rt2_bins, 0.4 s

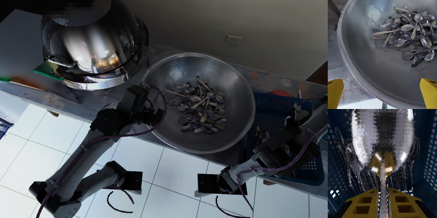R 179 -482 153, 0 1 -100, -27 -96 -1, 8. L 244 87 259, 64 -30 -71, -46 -89 -4, 92. Camera -102 12 909, 46 3 -89, 4 -100 -1

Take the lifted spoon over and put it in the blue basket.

0 116 109 94 134 138 135 255 128 133 129 127 128 128 0
